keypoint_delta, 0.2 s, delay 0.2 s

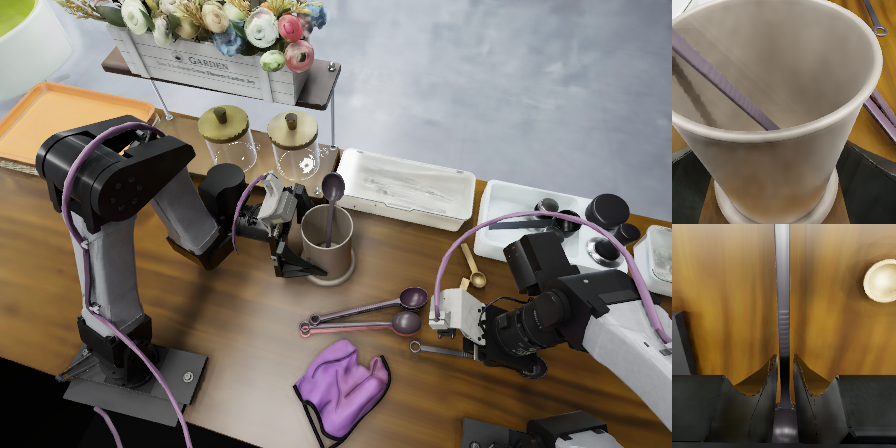R 235 649 152, -36 93 1, 20 7 98, 11. L -17 642 339, 97 6 -22, -22 1 -98, 84. Camera 694, 0 85 52, 100 0 0

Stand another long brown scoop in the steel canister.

R501488504501501527496497504 L499501499504499518496504483
